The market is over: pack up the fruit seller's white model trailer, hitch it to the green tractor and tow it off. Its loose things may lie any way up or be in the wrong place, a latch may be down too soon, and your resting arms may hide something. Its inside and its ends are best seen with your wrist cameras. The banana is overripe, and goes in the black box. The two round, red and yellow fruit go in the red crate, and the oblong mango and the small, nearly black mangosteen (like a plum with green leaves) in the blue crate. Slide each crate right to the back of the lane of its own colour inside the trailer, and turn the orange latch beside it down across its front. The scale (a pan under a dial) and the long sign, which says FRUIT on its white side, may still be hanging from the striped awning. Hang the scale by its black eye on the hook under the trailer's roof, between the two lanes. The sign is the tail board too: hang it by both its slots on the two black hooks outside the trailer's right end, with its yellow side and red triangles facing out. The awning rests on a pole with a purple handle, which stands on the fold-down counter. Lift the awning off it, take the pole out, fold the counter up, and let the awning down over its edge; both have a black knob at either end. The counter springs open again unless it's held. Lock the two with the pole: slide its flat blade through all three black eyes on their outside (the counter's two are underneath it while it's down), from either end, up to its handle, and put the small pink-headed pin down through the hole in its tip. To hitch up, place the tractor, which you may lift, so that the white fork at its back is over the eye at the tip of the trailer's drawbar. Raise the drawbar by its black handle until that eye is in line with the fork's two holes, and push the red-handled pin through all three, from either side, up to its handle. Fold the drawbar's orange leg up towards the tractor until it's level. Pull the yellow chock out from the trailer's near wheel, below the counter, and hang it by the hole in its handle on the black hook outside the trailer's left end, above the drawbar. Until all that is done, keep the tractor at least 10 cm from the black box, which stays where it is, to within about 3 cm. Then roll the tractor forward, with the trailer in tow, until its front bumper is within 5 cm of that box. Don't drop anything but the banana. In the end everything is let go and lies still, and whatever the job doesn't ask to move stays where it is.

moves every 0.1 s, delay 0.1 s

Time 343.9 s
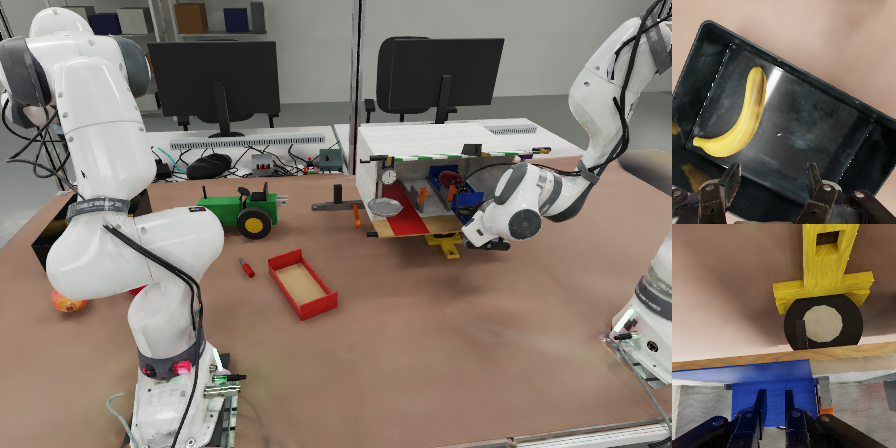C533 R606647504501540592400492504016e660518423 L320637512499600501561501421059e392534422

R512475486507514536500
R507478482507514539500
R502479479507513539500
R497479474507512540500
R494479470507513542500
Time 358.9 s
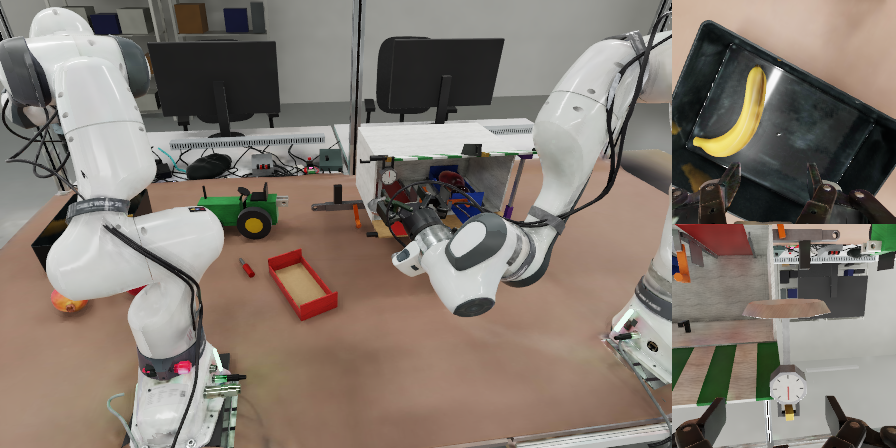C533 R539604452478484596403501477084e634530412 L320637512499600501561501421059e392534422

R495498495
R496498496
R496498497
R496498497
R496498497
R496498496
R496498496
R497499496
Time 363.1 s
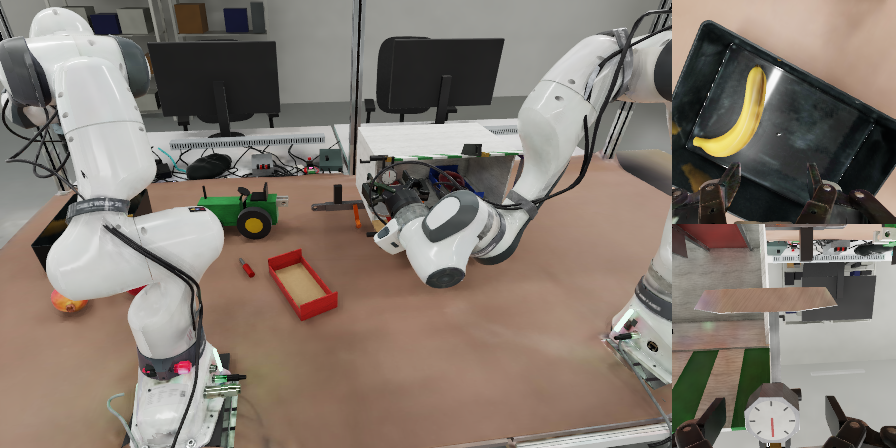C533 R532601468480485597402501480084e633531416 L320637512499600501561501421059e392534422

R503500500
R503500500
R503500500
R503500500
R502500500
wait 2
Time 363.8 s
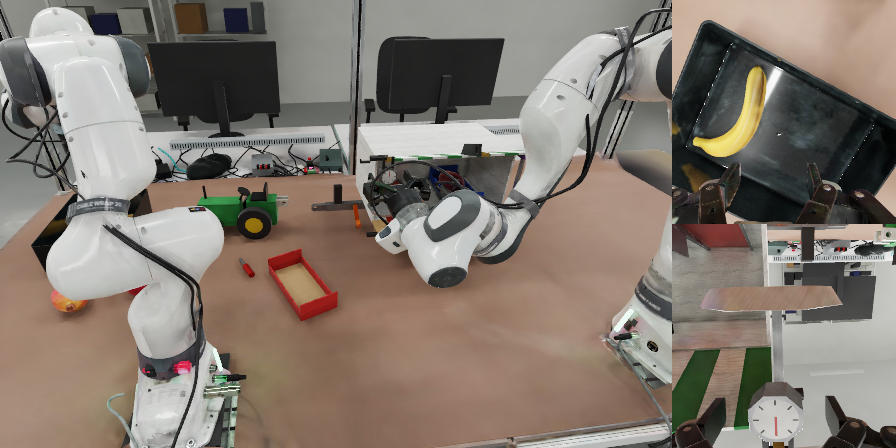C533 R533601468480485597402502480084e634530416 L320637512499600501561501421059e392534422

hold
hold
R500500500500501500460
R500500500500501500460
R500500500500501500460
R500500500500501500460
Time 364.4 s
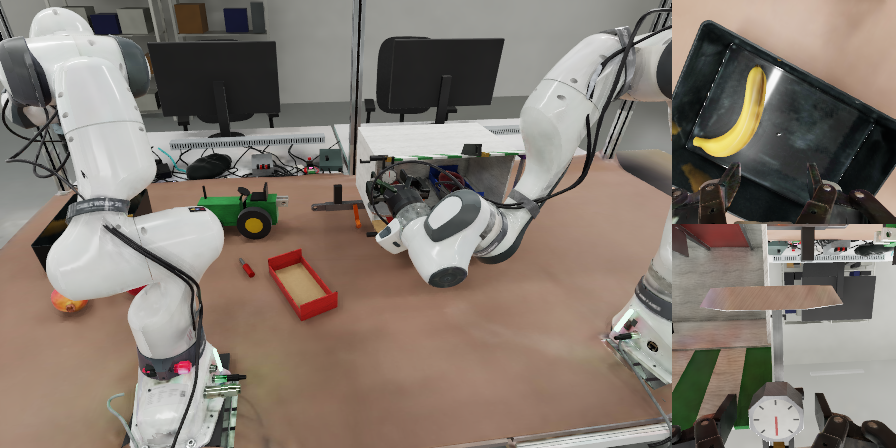C533 R533601468480485597402502480053e634530416 L320637512499600501561501421059e392534422

R500500500500501500460
R500500500500501500460
R500500500500501500460
R500500500500501500460
hold
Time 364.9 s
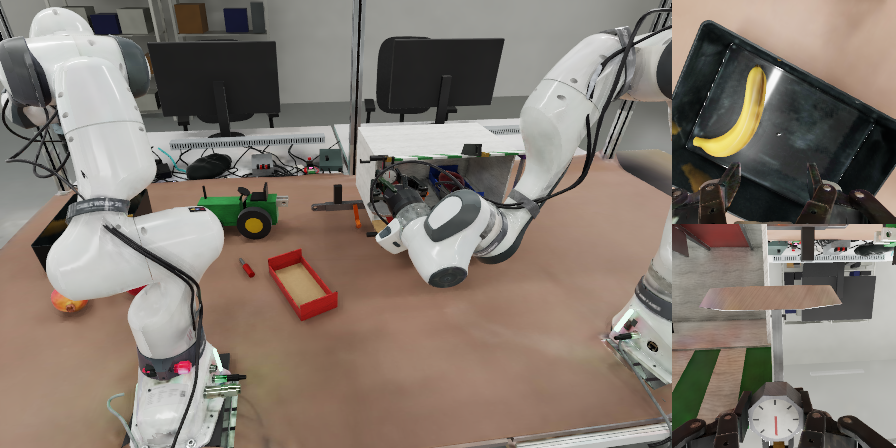C533 R533601468480485597402502480043e634530416 L320637512499600501561501421059e392534422

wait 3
R500497502501505500490
R500494505502509501490
R500489503502509500490
R499488500502507500490
R498493497501505499490
R499495497501503500490
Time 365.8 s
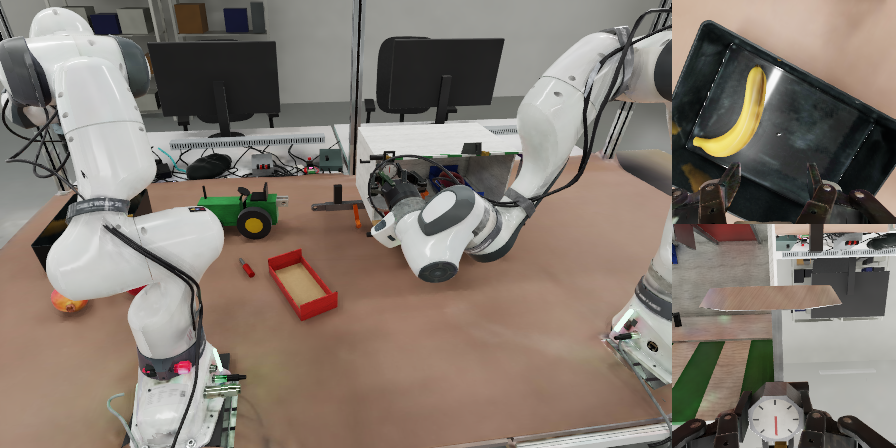C533 R533597469486484598401501486043e633531416 L320637512499600501561501421059e392534422

R499496497502503500490
R500497498
R500498498
R500498498
R500498498
R500498498
R500498498
R499499498
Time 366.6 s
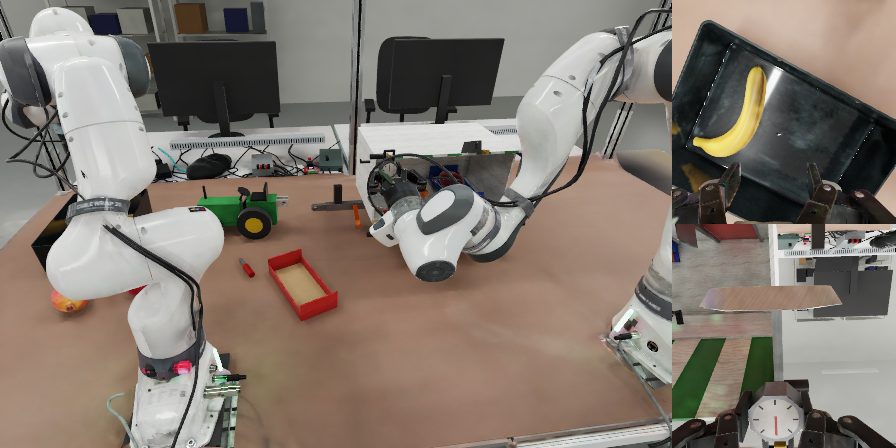C533 R534596469488483598401501488043e633531416 L320637512499600501561501421059e392534422

hold
hold
hold
hold
hold
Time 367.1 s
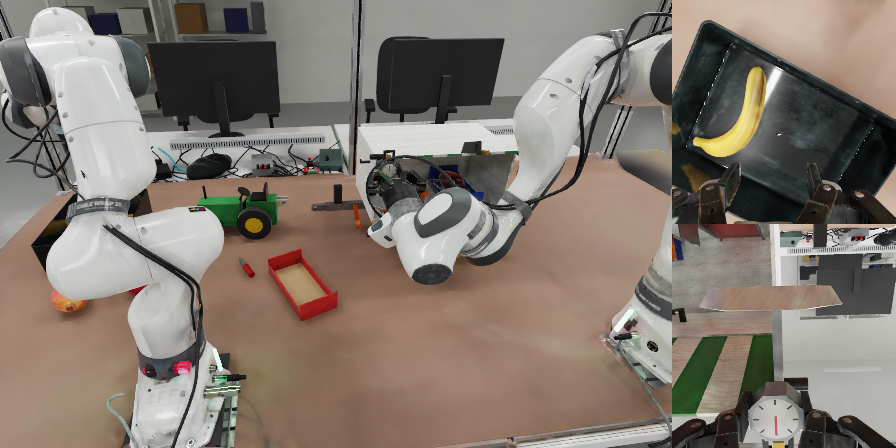C533 R533596468489483598401501489043e632532416 L320637512499600501561501421059e392534422

hold
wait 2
R501500496
R502500491
R502499486
R503498483
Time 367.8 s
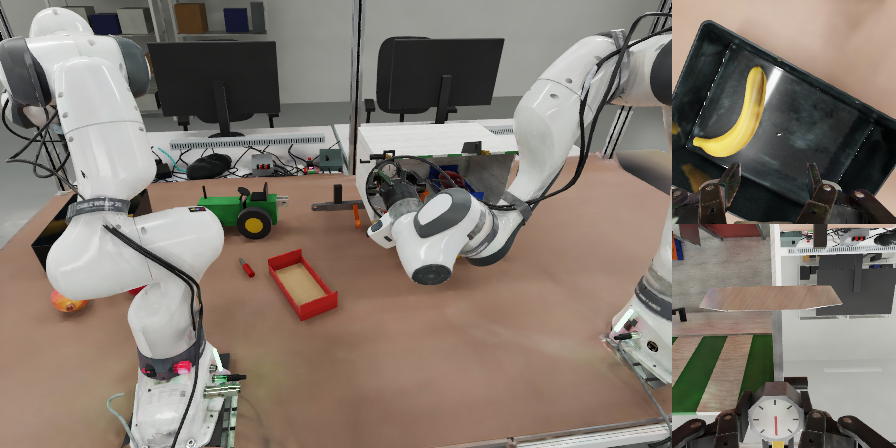C533 R533597467489483598401501489043e631532415 L320637512499600501561501421059e392534422

R503498481
R504499480
R505500475
R505502471
R505504470
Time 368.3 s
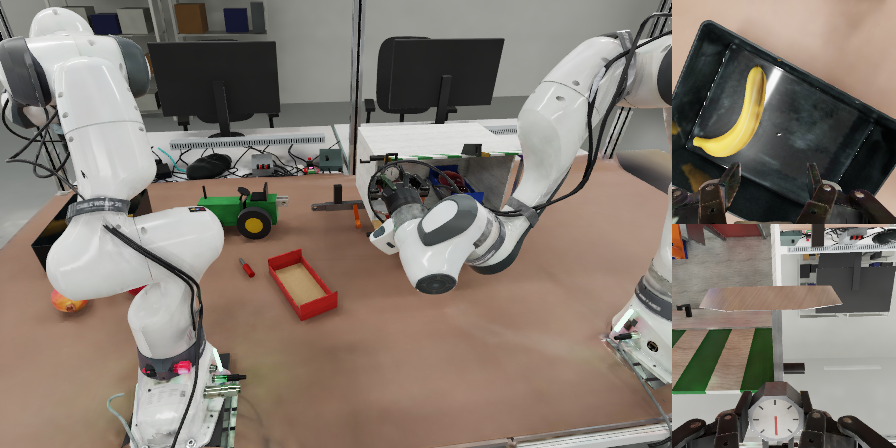C533 R534596459489482598401501489043e631532413 L320637512499600501561501421059e392534422

R505506471
R504506481
R503506490
R502506497
R502506500
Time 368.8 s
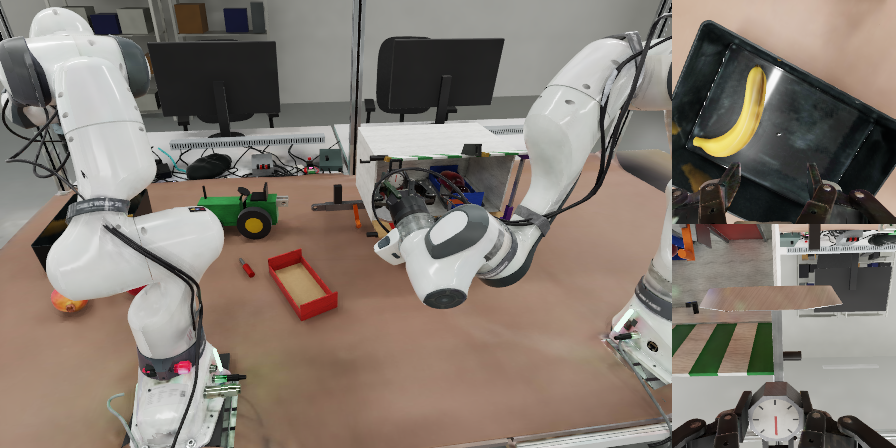C533 R535596452489482598401502489043e630533410 L320637512499600501561501421059e392534422

R501506500
R501505500
R501504500
R501502500
hold
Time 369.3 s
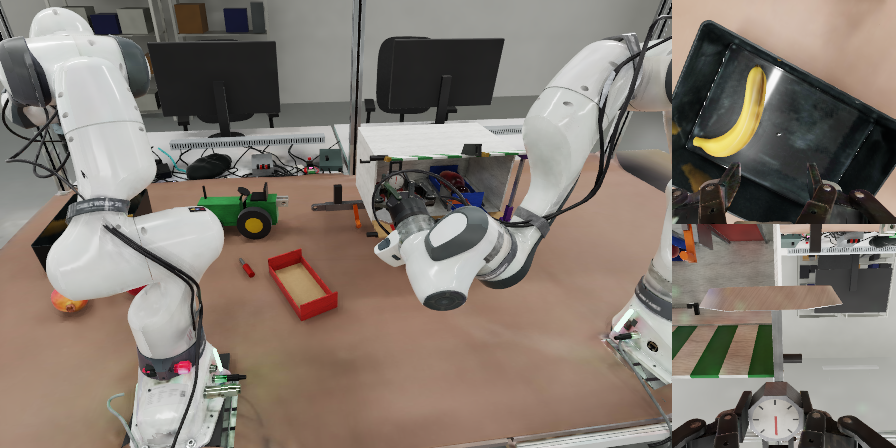C533 R535597452489482598401502489043e630533410 L320637512499600501561501421059e392534422

hold
R501502501
R501502501
R501502501
hold
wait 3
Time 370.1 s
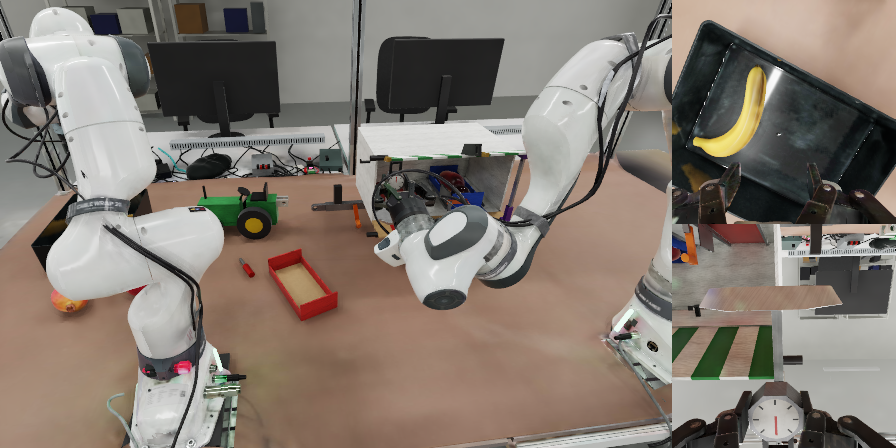C533 R535597452489483598401502489043e630533411 L320637512499600501561501421059e392534422

hold
R500511496501498500490
R500523493502498500490
R505534488508494500490
R508541483514490500490
R512537482520485500490
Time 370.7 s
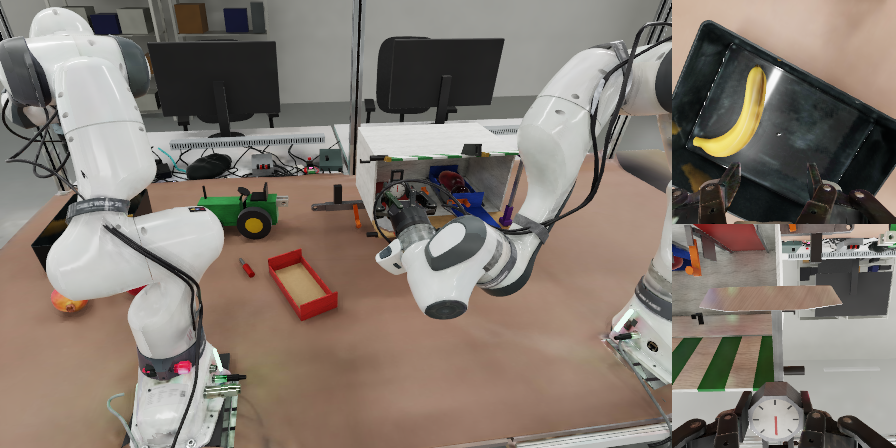C533 R537605450488480597401502488043e626537411 L320637512499600501561501421059e392534422

R515531485522483500490
R523519495523481500490
R529509503523480500490
R538502519522480500490
R547499531521481499490
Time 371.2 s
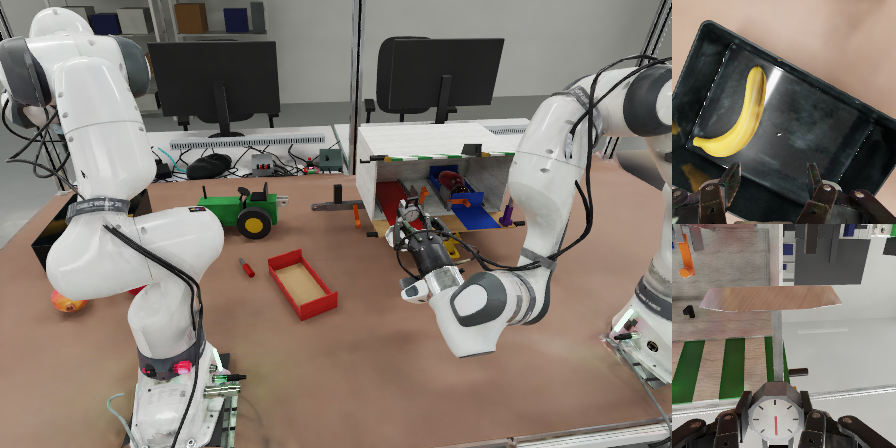C533 R548616450472456585404506471043e620544411 L320637512499600501561501421059e392534422

R551498543515484498490
R553498551509487496490
R551495556501492496490
R549489560495496496490
R543485555490499496490
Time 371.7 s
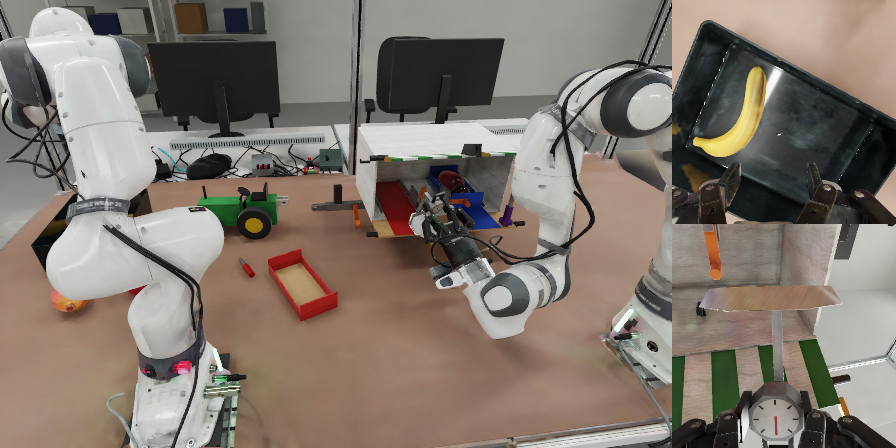C533 R568620469463447576408511463043e623542417 L320637512499600501561501421059e392534422

R537484550486500495490
R532486542484501496490
R529489536483502496490
R527493531480503497490
R526496530478505497490
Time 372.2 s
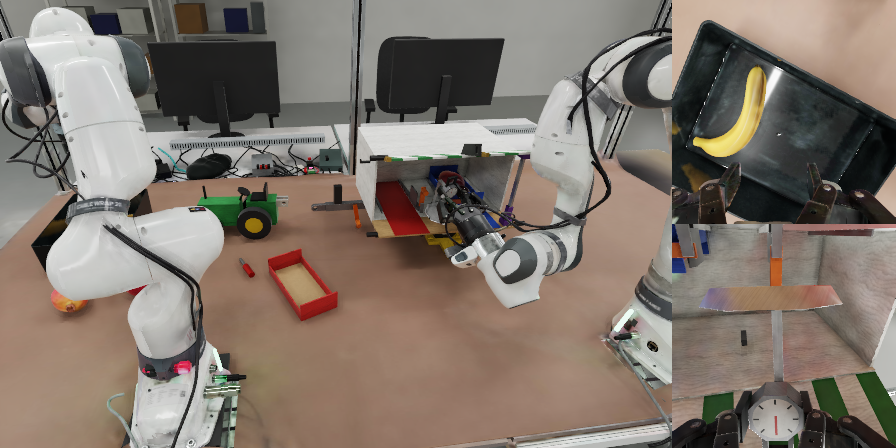C533 R579619487468463587406506468043e635531421 L320637512499600501561501421059e392534422

R523496527480505497490
R521493524483506497490
R516491524489504497490
R511491525493502497490
R507492526497501496490
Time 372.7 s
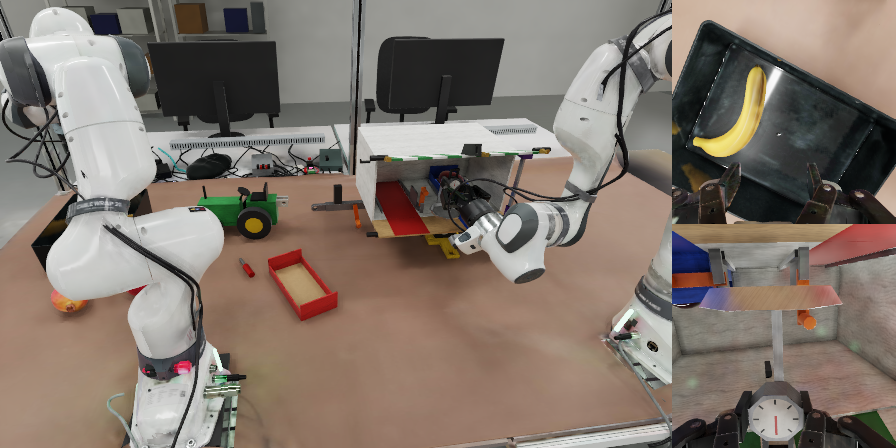C533 R584620497474481595404499473043e647523420 L320637512499600501561501421059e392534422

R502493526498499496490
R498493519499498495490
R497494512499498496490
R497494505499498496490
R496495501499497495490
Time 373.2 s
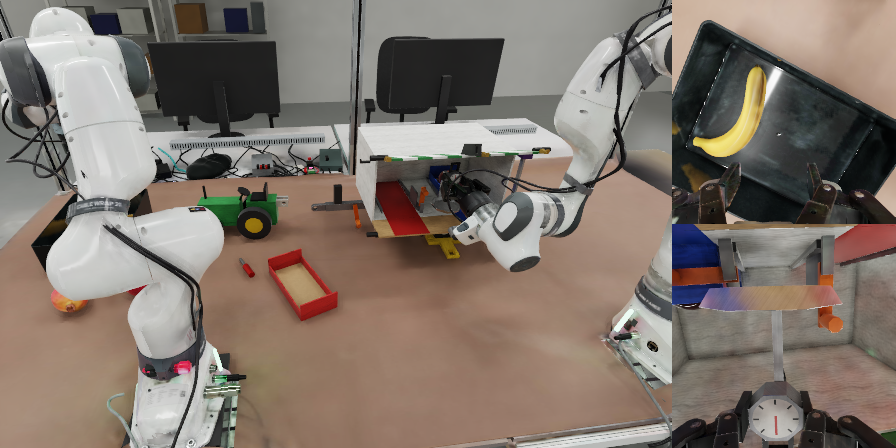C533 R586619503476481595403498475043e649522422 L320637512499600501561501421059e392534422

R496496501499497495490
R497495501499497495490
R497495501499497496490
R497495501499497496490
R497494501499497496490
R497494501499497496490
R497494501499497496490
R497494501500497496490
R497494501500497496490
R498494501500498496490
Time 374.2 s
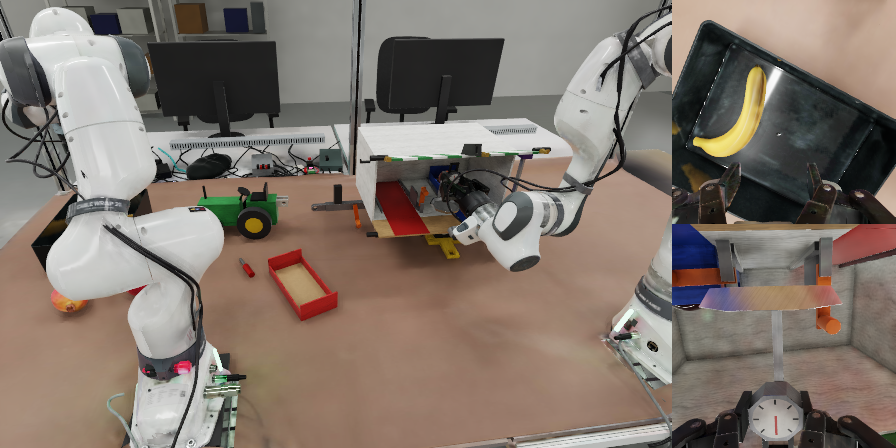C533 R585619504475482595403499474043e649522422 L320637512499600501561501421059e392534422

R499495500499498496490
R499495500499498497490
R499494500499498497490
R499494500500498497490
R500494500500498497490
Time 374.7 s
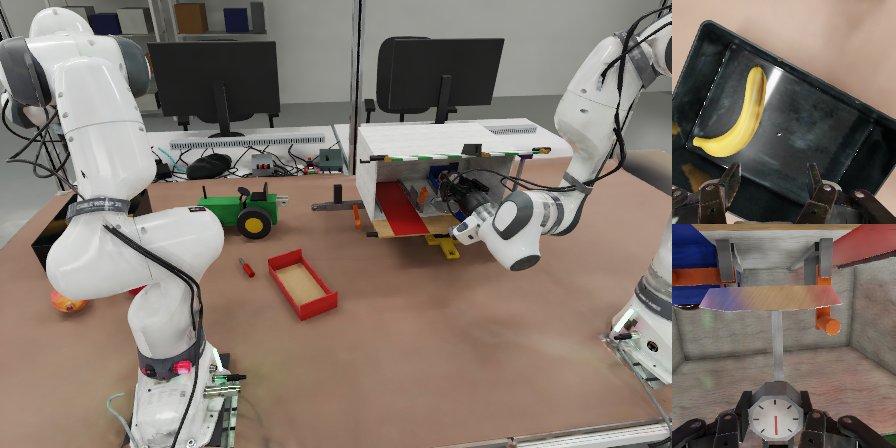C533 R585619504475482595403500474043e650521422 L320637512499600501561501421059e392534422

R500494500500498497490
R500494500500498497490
R500494500500498497490
R500494500500498497490
R501495500
R502496499
R502498497
R501499497
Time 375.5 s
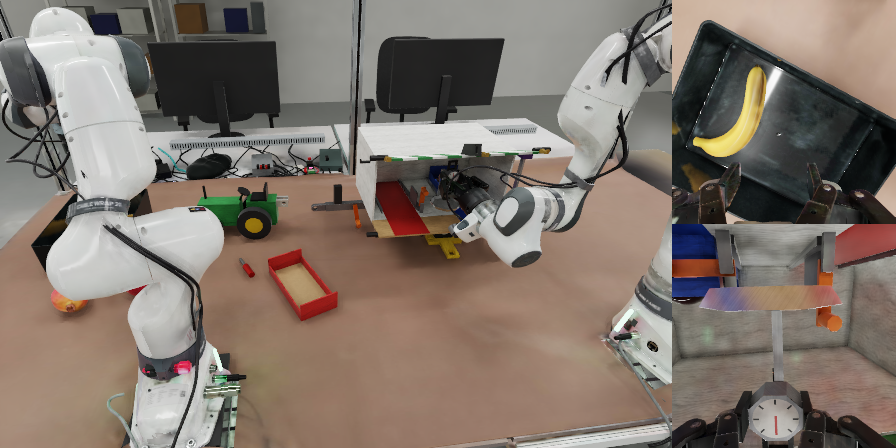C533 R585618504473483595404502473043e651521421 L320637512499600501561501421059e392534422

R501500497
R501501497
R500501497
R500501497
R499500502
R499500507
R498500512
R498500516
R497500518
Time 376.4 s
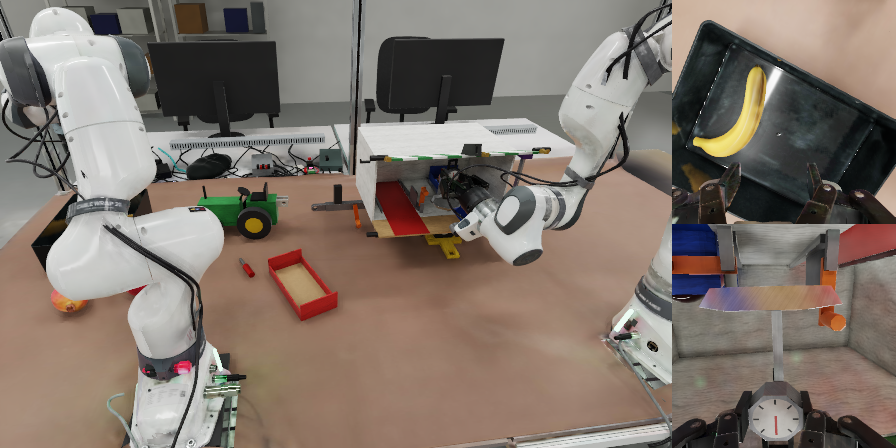C533 R585618506472483594404503472043e652520421 L320637512499600501561501421059e392534422

R496501519
R495501519
R494502519
R494503519
R494505519500501500490
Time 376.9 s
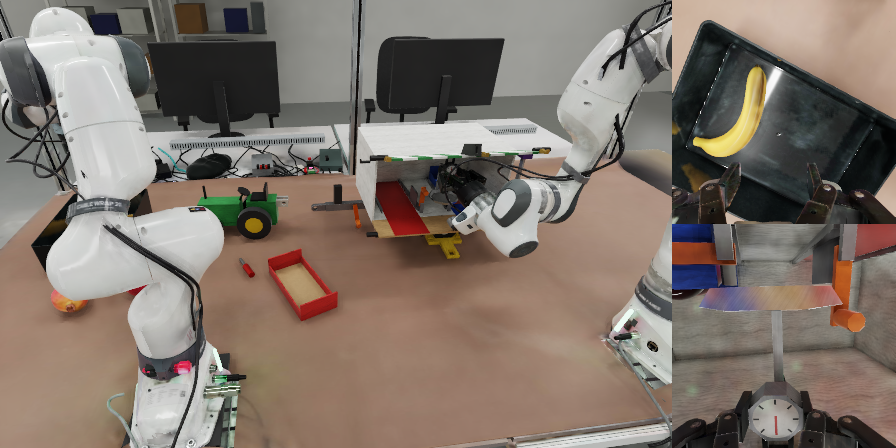C533 R585616512472483595404502472043e653520423 L320637512499600501561501421059e392534422

R494506519
R493506520
R491506522
R490506523
R488506523
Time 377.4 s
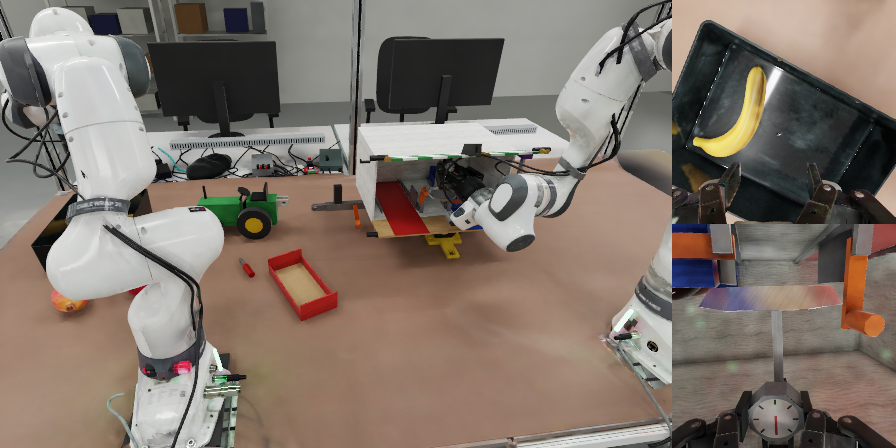C533 R584616517472484595404502472043e653521424 L320637512499600501561501421059e392534422

R486507523
R484507522
R483508521
R486508517
R489508513
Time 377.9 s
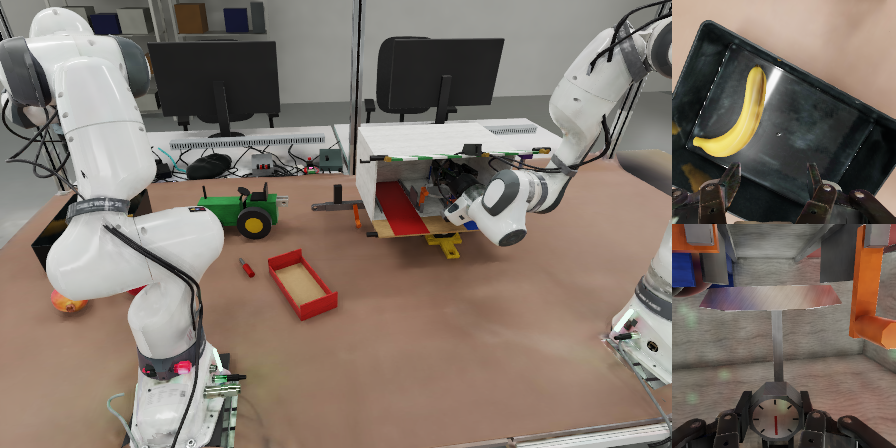C533 R582616522473484595404502473043e652522427 L320637512499600501561501421059e392534422

R491508510
R492508508
R493508507
R493508507
R493508507
R493508507
R493508507
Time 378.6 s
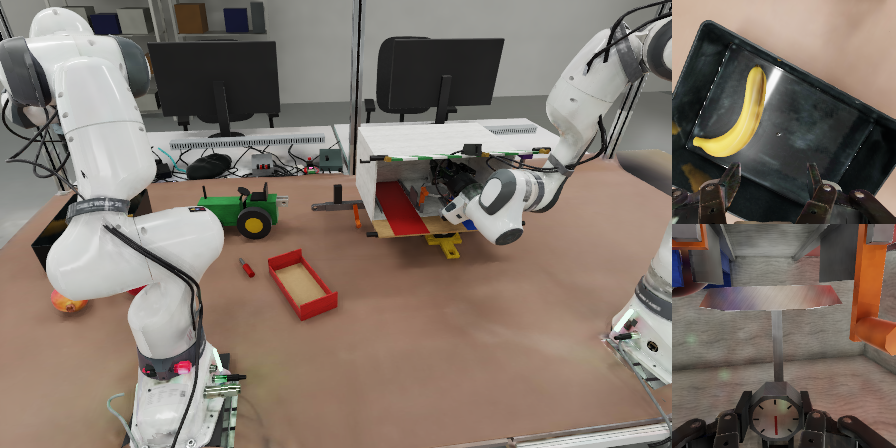C533 R581616523473483595404502473043e650523428 L320637512499600501561501421059e392534422

R494508506
R496508504
R499507501
R499504501
hold
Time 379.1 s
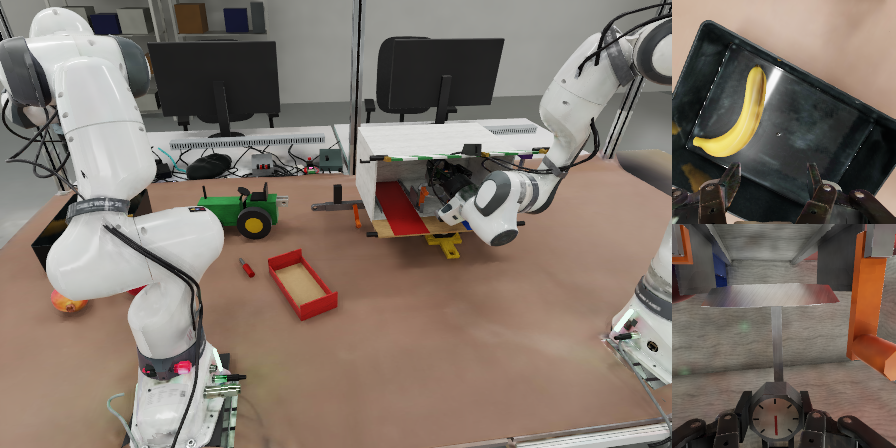C533 R579619525473484595404503473043e648525429 L320637512499600501561501421059e392534422

R502498498
R503496497
R504496496
R504496496
R504496496
R504496496
R504496496
R503497496
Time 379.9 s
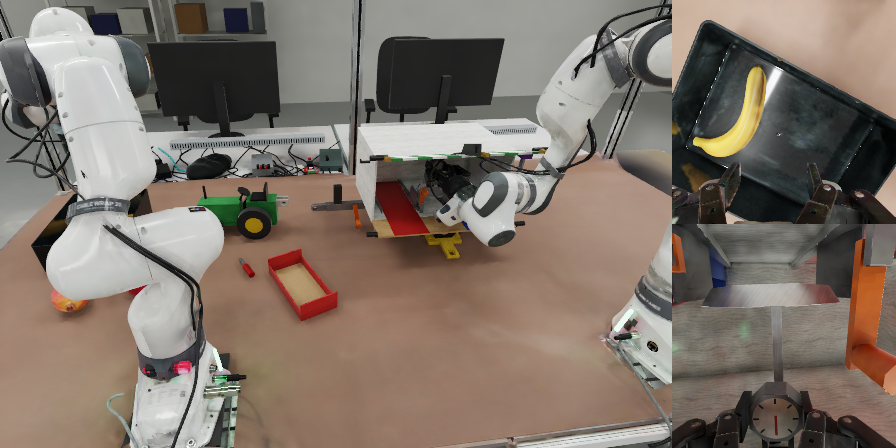C533 R579619526473483595404503473043e648525430 L320637512499600501561501421059e392534422

R503497496
R503498496
R503498496
R503498496
R503498496
R503498496
R502498497
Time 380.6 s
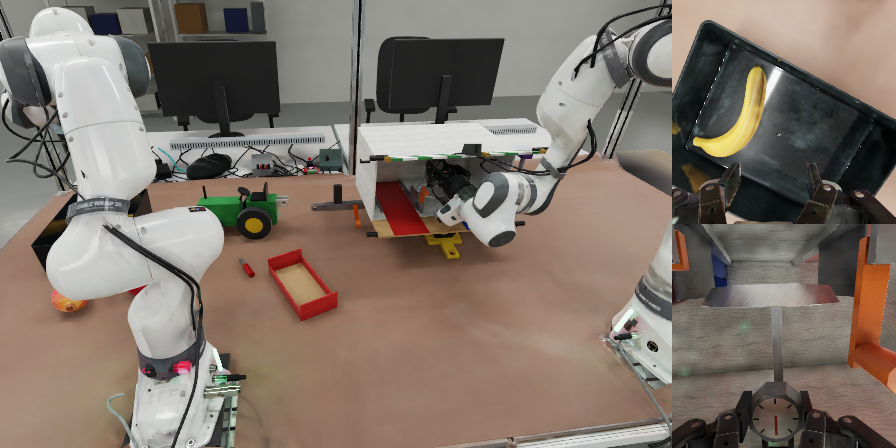C533 R579619526473483595404503473043e648525430 L320637512499600501561501421059e392534422

R501497497
R500497497
R500496498
R500496498
R500496498
R500496498
R500496498
R500496498
R501497499
R501498499
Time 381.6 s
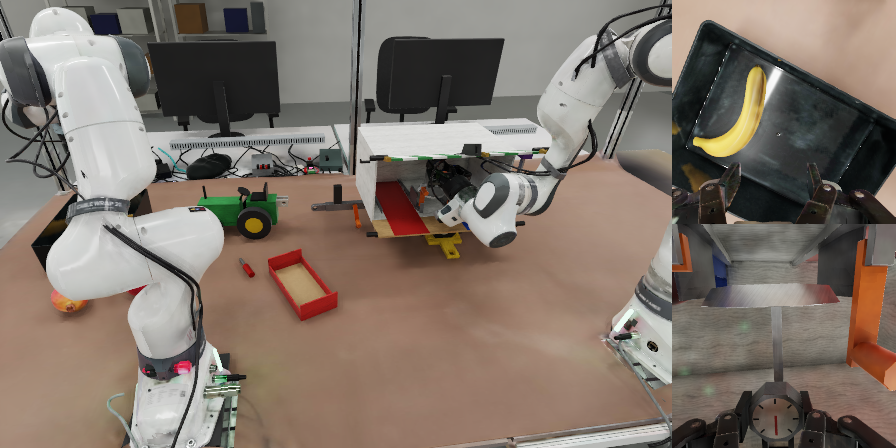C533 R579618525473482595404503473043e648525430 L320637512499600501561501421059e392534422

R502499499
hold
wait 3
R500500503
R499500506
R499500509
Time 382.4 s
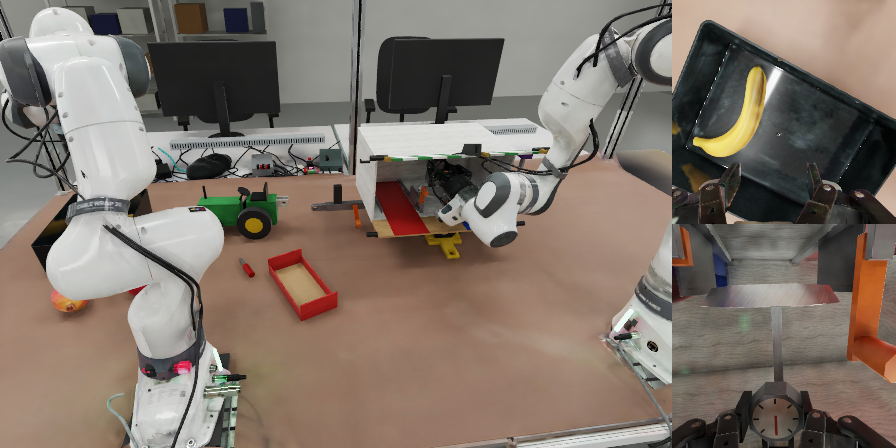C533 R580618525473482595404502473043e648525430 L320637512499600501561501421059e392534422

R498500512
R498501515
R497501518500500501490
R496502519
R495504519
R494504518
R494504516
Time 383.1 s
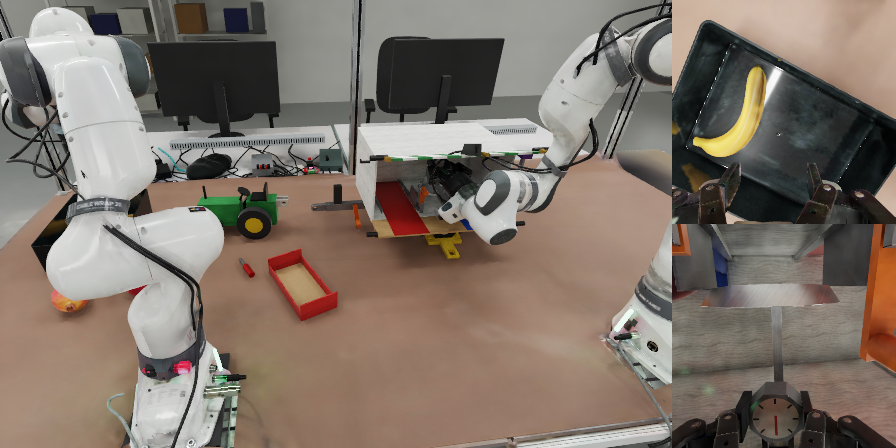C533 R580617527473482595404502473043e649525430 L320637512499600501561501421059e392534422

R494504515
R495504515
R495504515
R495504515
R494504515
R495504515
R495504513
R496504511
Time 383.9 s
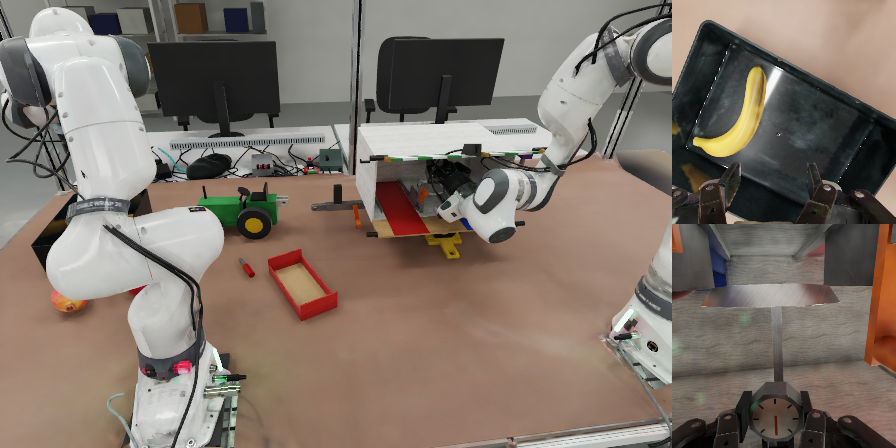C533 R580617529473482595404502473043e649525431 L320637512499600501561501421059e392534422

R496504509
R496504508
R496504508
R496504508
R496504508
R496504505
R497504502
